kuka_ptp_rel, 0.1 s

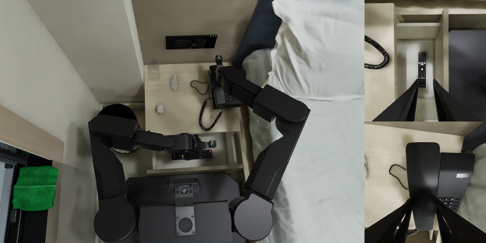R joints -94 32 109 -78 -109 -38 59, 571 -207 469, 19 1 -98, 10 -100 1, 46. L joints 70 -14 -93 117 68 13 -68, 270 -92 436, 0 -40 -92, -100 0 -1, 30. Camera 50 38 1548, 31 -6 -95, -6 -100 4

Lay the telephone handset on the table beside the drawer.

R: PTP_REL {A1 -0.37, A2 -0.02, A3 0.46, A4 -1.57, A5 0.80, A6 1.93, A7 0.33}
R: GRIP(29.8)
L: PTP_REL {A1 0.40, A2 0.24, A3 -0.35, A4 -0.10, A5 0.59, A6 0.23, A7 0.44}
L: GRIP(30.4)
